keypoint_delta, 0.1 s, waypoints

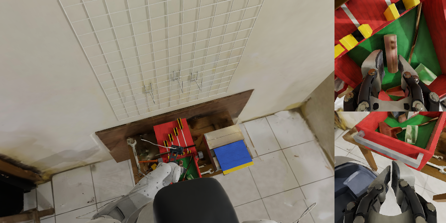R 152 1354 109, -64 34 69, 73 0 68, 0. L 59 1364 274, 26 93 28, 95 -19 -24, 24. Camera 1481, -1 91 41, 100 1 0

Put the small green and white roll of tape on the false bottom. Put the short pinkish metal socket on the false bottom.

R500500500499500499499500499 L501500500507499498495502501
